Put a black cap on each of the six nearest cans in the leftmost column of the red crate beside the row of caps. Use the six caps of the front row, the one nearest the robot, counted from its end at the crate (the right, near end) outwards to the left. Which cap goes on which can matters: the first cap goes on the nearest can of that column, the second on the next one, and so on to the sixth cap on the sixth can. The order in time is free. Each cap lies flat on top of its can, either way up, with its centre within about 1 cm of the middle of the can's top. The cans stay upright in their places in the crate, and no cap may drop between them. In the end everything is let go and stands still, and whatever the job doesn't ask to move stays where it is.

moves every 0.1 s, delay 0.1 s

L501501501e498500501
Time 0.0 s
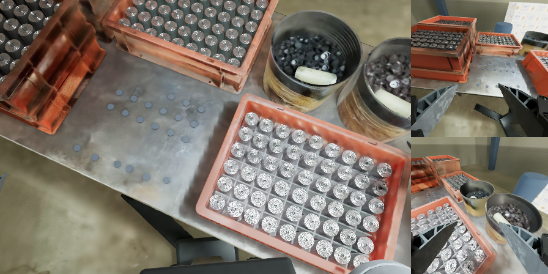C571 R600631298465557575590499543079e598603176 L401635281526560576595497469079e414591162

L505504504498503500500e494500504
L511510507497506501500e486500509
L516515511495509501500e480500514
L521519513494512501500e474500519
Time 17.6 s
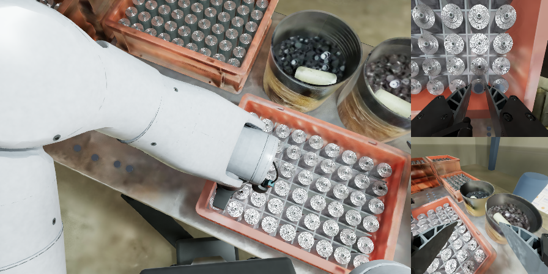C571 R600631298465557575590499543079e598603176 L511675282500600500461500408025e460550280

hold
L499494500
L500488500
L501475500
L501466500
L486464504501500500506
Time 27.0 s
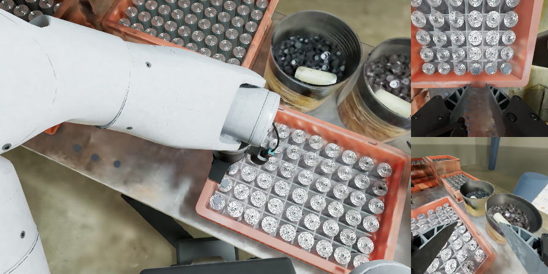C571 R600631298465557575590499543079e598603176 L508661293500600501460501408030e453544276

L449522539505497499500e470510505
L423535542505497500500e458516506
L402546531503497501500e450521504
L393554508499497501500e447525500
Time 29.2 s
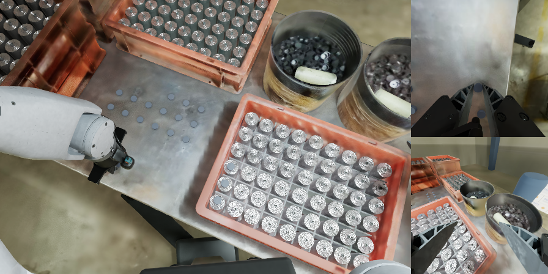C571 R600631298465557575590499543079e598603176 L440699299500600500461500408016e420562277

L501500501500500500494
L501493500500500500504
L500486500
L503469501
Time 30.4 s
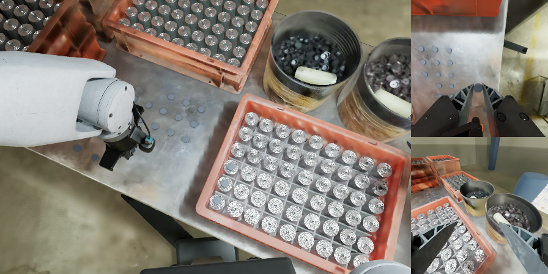C571 R600631298465557575590499543079e598603176 L461665300500600499462500407016e425541265

L507494502
hold
hold
L506499508501500502500e507501506
L528498524503500504500e526504519
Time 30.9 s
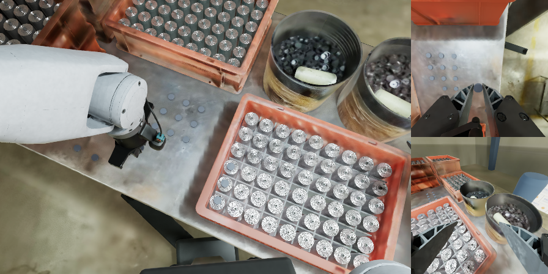C571 R600631298465557575590499543079e598603176 L463664301499600500462500408016e431541267

L565498535505501504500e548511534
L601500528503502502500e564520540
L624503504499502498500e569528537
L620504482496502495500e562529527
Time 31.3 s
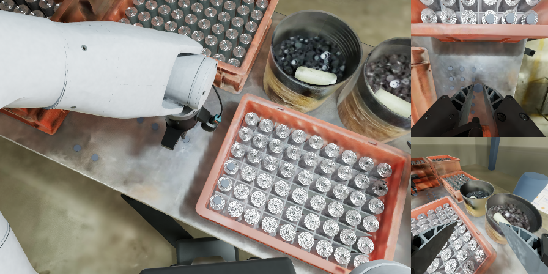C571 R600631298465557575590499543079e598603176 L498663310496600505463503407016e448546277

L584504475495502495500e542522515
L537502487497502498500e518510506
L508501497
hold
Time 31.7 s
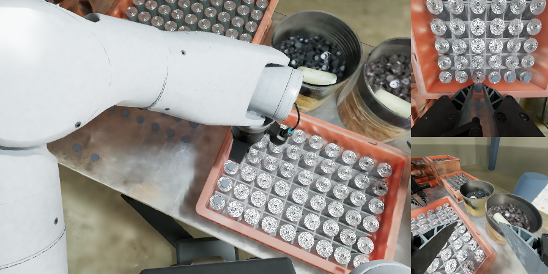C571 R600631298465557575590499543079e598603176 L519664303500600500461500408016e462552281

hold
hold
L500506500
L500512499
L500515499
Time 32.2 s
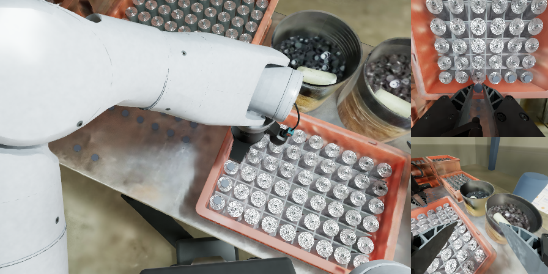C571 R600631298465557575590499543079e598603176 L519666302500600500461500408016e462553282

L499515500
L499514500
L499514500
L499513500
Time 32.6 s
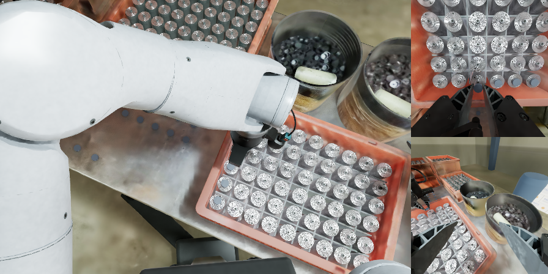C571 R600631298465557575590499543079e598603176 L519671302500600500461500408016e463557284

L499512501
L500508501
L500506500
L500503500500500500514e497505503
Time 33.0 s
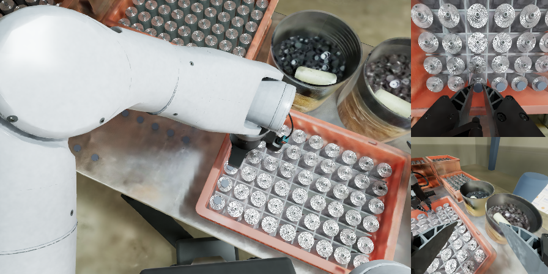C571 R600631298465557575590499543079e598603176 L519674302500600500461500408016e464559285

L499502500500500500508e496504502
hold
hold
hold
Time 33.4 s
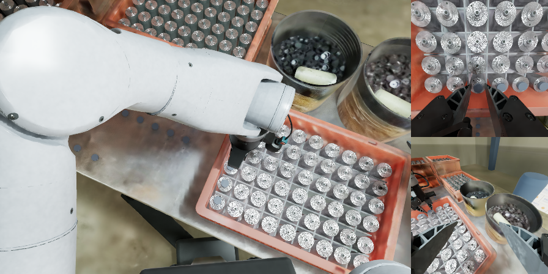C571 R600631298465557575590499543079e598603176 L519675302500600500461500408024e463560285

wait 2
L500494500
L500488500
L500475501
L500466501
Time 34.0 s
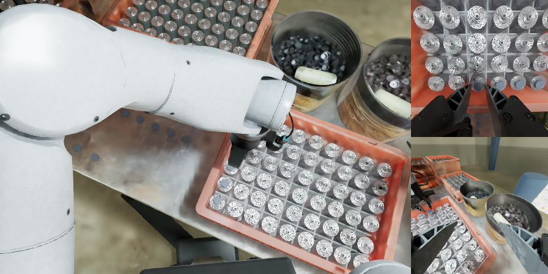C571 R600631298465557575590499543079e598603176 L519670302500600499461499408024e461557284

L490468502501500500506
L478476501501500500506
L483487500
L493496501
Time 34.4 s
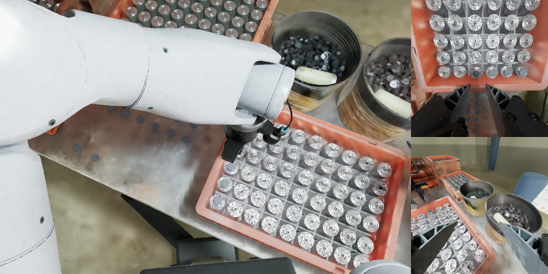C571 R600631298465557575590499543079e598603176 L514660303500600500461500408030e457550281

hold
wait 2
L493502505501500500500e497500500
L477507519503499500500e488501500
L454514534506498500500e477502500
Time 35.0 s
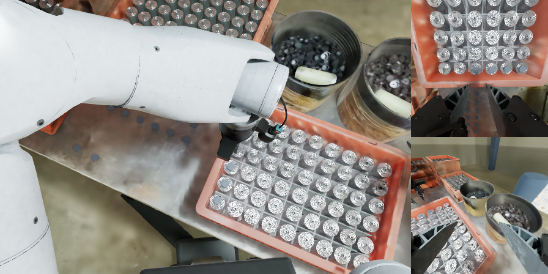C571 R600631298465557575590499543079e598603176 L511662306500600502460502408030e453550280

L431521542507497501500e466505499
L411528539506497502500e459508498
L397534528504498502500e454510495
L389539509501498503500e451512491
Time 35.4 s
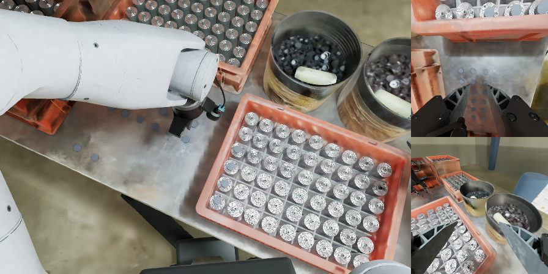C571 R600631298465557575590499543079e598603176 L484670322500599512461510409030e441552280

L390543488497498502500e451514488
L400544468494498500500e454515485
L413541454493498499500e459514484
L432534448492499498500e466513484
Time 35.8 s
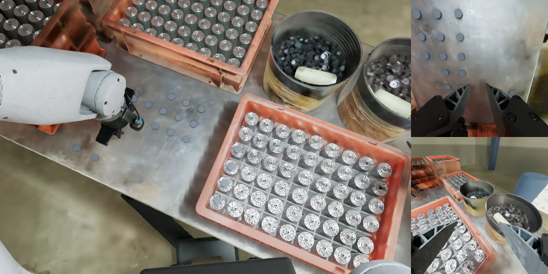C571 R600631298465557575590499543079e598603176 L442686318498600508460507408030e423557276

L452526453493499498500e475511487
L473516470495499498500e485507492
L490507487e494503497
L498501498
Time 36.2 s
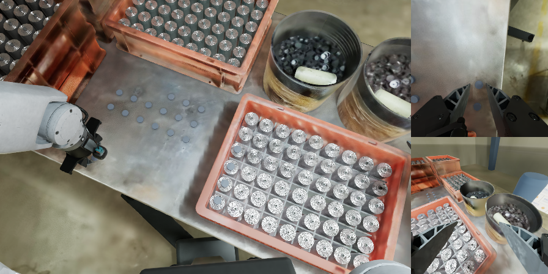C571 R600631298465557575590499543079e598603176 L425695304500600500461500408030e413560272

hold
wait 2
L500505500
L501510500
L501510500
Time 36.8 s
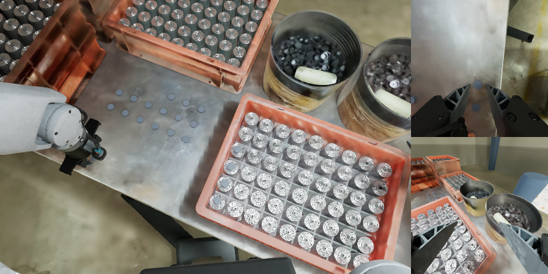C571 R600631298465557575590499543079e598603176 L425697303500600499461500408030e413561272

L501506501
L500502502501500501481
L500501502501500501481
L502500501500500500488
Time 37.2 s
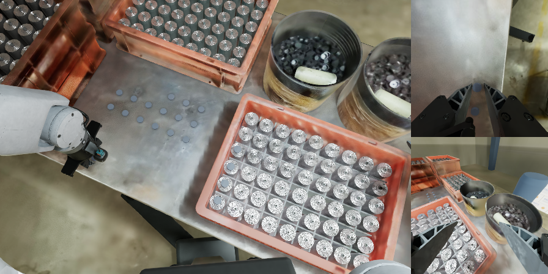C571 R600631298465557575590499543079e598603176 L424699303500600500461500408016e413563273

L502500501500500500495
L501500501500500500495
L501500501500500500495
L501493501500500500505
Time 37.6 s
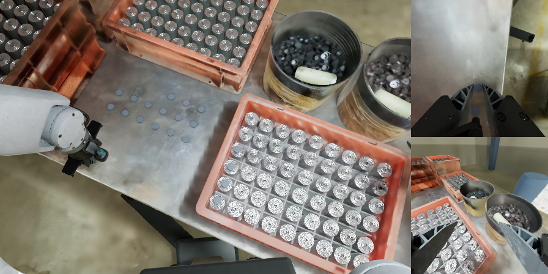C571 R600631298465557575590499543079e598603176 L425699303500600500461500408016e413562273

L501486501
L503470502
L505458501
L514450504
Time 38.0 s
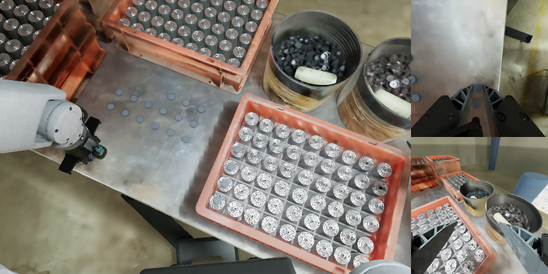C571 R600631298465557575590499543079e598603176 L426688303500600499461499408016e414556269

L520449504
L530455507
L537461509
L539468507
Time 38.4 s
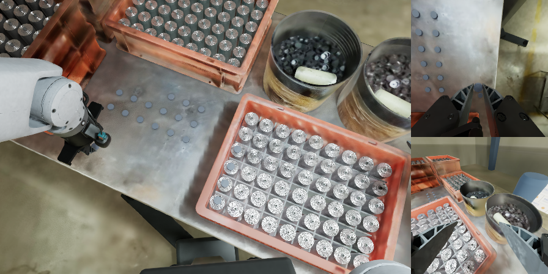C571 R600631298465557575590499543079e598603176 L437671304500600499462499407016e418545263

L537472507
L522484504
L507494502
hold
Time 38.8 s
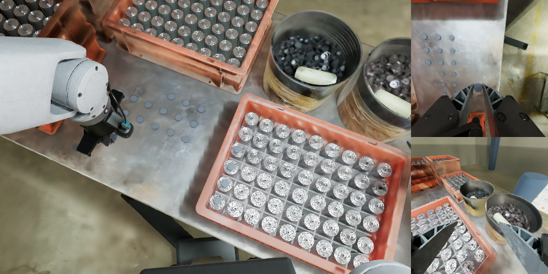C571 R600631298465557575590499543079e598603176 L447664306500600500461500408016e422540262

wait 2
L502499506501500501500e504500503
L513496522503500504500e516501513
L533493541505500507500e534503527
L561493550506501507500e550508536
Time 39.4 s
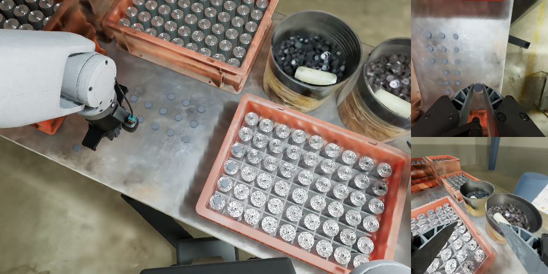C571 R600631298465557575590499543079e598603176 L452662314494600504463501407016e430542267

L592497544505502504500e561516540
L618503525502503499500e566523537
L631508501498503495500e566528530
L626509480495503493500e560530522
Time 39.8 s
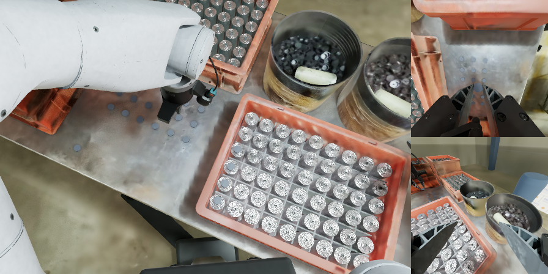C571 R600631298465557575590499543079e598603176 L495662323494600507463504407016e452548278

L605508469493502493500e548526514
L567505474495501495500e531518507
L528502489498501498500e513508502
L506500498
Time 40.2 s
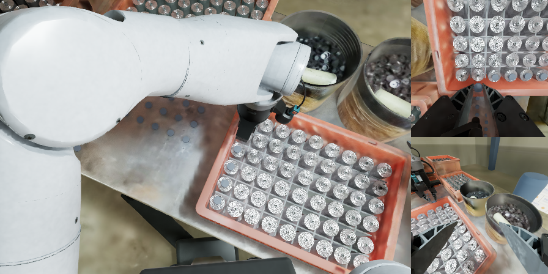C571 R600631298465557575590499543079e598603176 L523664313500600500461500408016e467555283

hold
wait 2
L501506500
L501512500
L500515500
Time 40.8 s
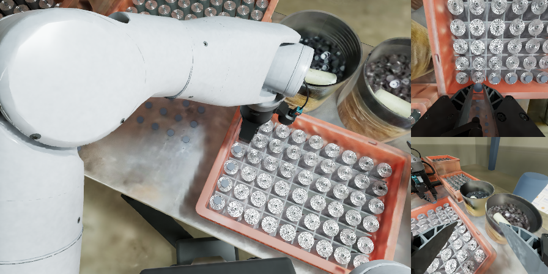C571 R600631298465557575590499543079e598603176 L524666313500600500461500408016e468557283

L499515501
L499514501e496514507
L500514500e495515507
L502512498
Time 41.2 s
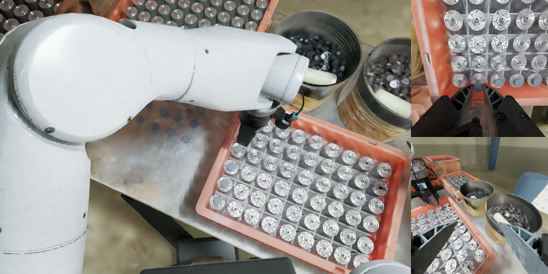C571 R600631298465557575590499543079e598603176 L523671313499600500461500408016e468561285

L501511500
L500508501
L499506501
L500503501500500500514
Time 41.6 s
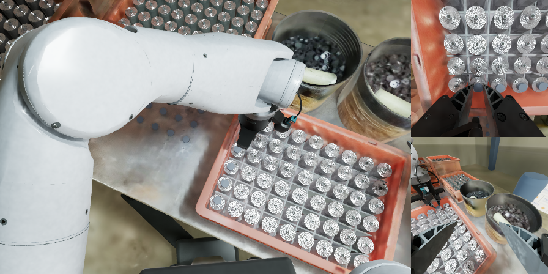C571 R600631298465557575590499543079e598603176 L524674312500600500461500408016e467564287

L500502501500500500508e497505502
Le497504502
hold
hold
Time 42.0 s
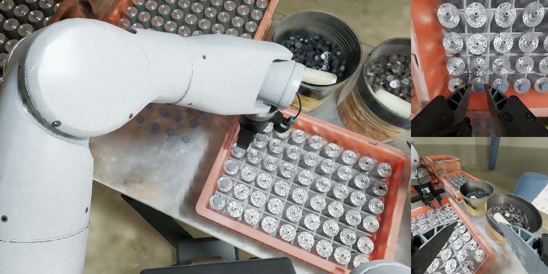C571 R600631298465557575590499543079e598603176 L524675313500600500461500408025e467565287

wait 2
L500494500
L500488500
L500475501
L500466501
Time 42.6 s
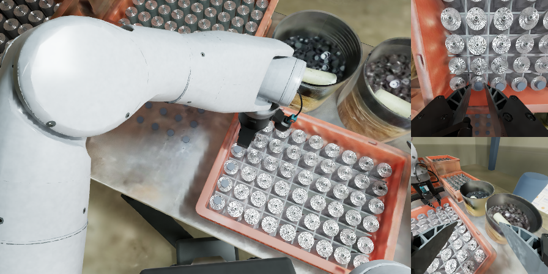C571 R600631298465557575590499543079e598603176 L524670312500600499461499408025e465562286

L489468501501500500506
L478476500501500500506
L483487500
L494495501
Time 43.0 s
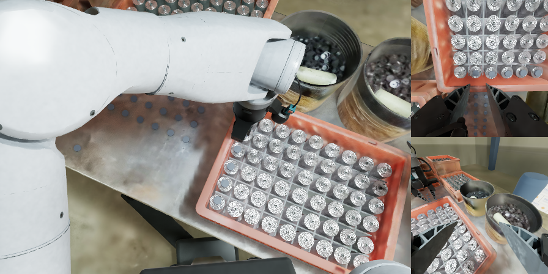C571 R600631298465557575590499543079e598603176 L519660313500600500461500408030e461556284

hold
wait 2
L491502507502500500500e495500500
L467507525505499501500e483500500
L433513546508498502500e467501500
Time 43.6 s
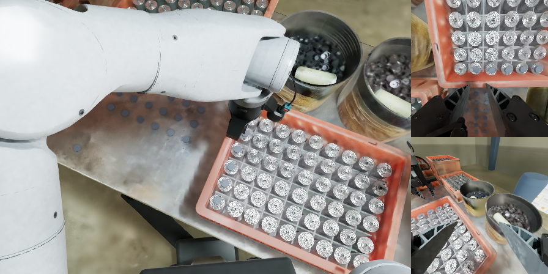C571 R600631298465557575590499543079e598603176 L514662317500600503460503408030e455555283

L401520554509497503500e452502497
L375529545507497503500e442505493
L359537522503498503500e435509487
L354544493499498503500e433512481
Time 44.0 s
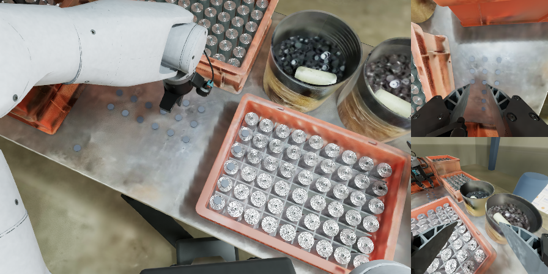C571 R600631298465557575590499543079e598603176 L469672337497599515459512409030e436557281

L365548464495497501500e437515476
L386549440491498498500e444516473
L413544430490498496500e454516473
L440535435491498496500e466513477
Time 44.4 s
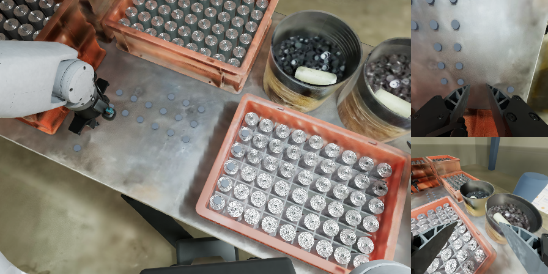C571 R600631298465557575590499543079e598603176 L421690320498600505460504409030e415562274

L468522457494498497500e480509486
L488509482498499499500e492504494
L498502496
hold
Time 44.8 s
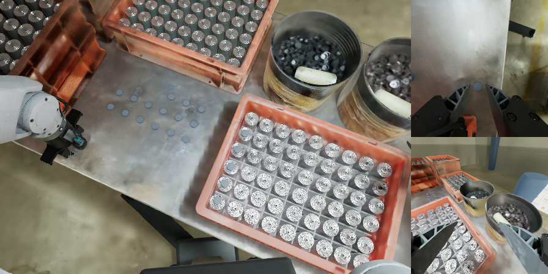C571 R600631298465557575590499543079e598603176 L413695309500600500461500408030e408564269

hold
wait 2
L498505502
L496510504
L497510503
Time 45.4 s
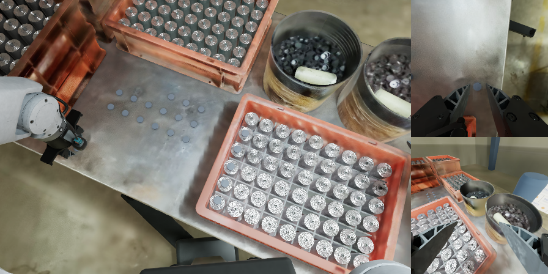C571 R600631298465557575590499543078e598603176 L412697310500600500461500408030e408565270

L500506501
L502502501500500499480
L502501501500500499480
L502500501500500500489
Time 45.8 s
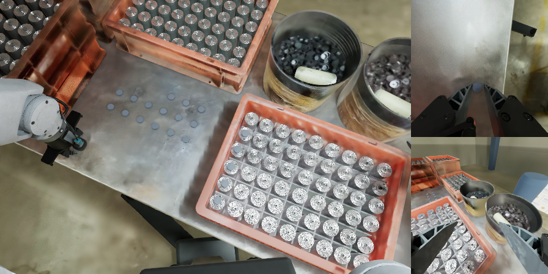C571 R600631298465557575590499543078e598603176 L411699310500600500461500408016e408567270

L502500501500500500495
L502500501500500500495
L502500501500500500494
L501493500500500500504
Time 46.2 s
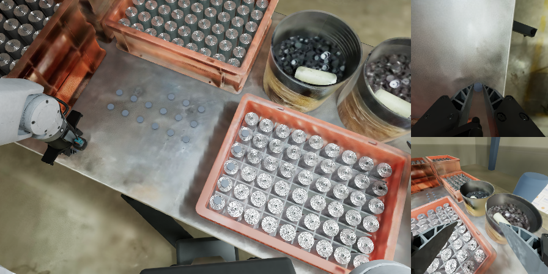C571 R600631298465557575590499543078e598603176 L412699310500600500461500408016e408566270

L500486500
L502470501
L505458501
L514451505
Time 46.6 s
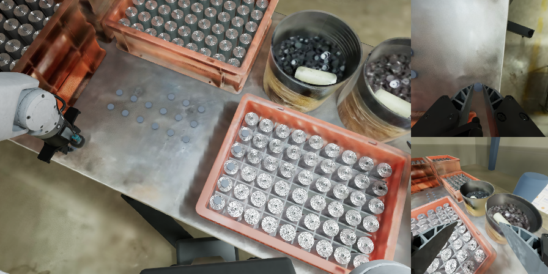C571 R600631298465557575590499543078e598603176 L413688310500600500461500408016e408560267

L521450505
L530455506
L536460509
L538467508
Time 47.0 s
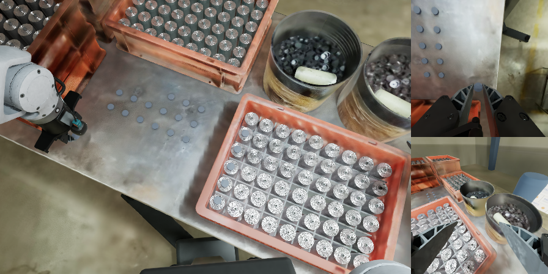C571 R600631298465557575590499543078e598603176 L424671311500600500462500407016e411549261

L537472507
L522484504
L507494502
hold
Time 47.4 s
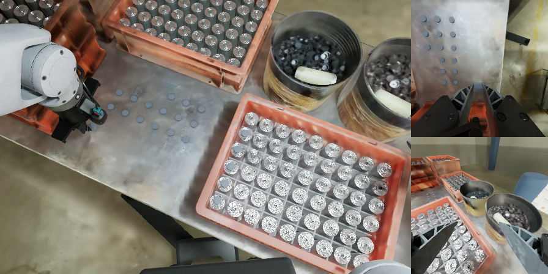C571 R600631298465557575590499543078e598603176 L434664313500600501461501408016e415545261

hold
L501498505e503500503
L506495518501500504500e513499512
L517491535504500507500e526499522
L535488547505500508500e539500531
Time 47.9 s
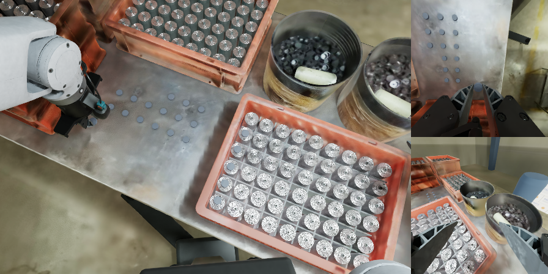C571 R600631298465557575590499543078e598603176 L437662320495600503462501407016e422545265

L556489552505500508500e550505536
L581493549505502505500e559511538
L605500536504503501500e564517535
L621506518501503498500e567523530
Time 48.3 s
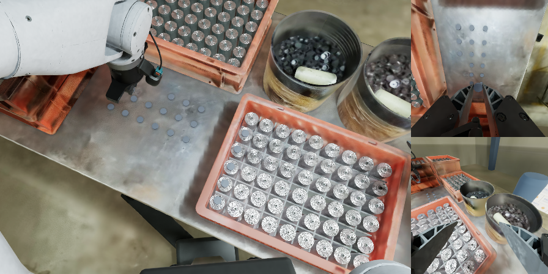C571 R600631298465557575590499543078e598603176 L461658336488599509463504407016e439547276

L630512497498503495500e566527524
L626514479495503493500e560528516
L610512468493502492500e551526509
L584509468494501493500e539521504
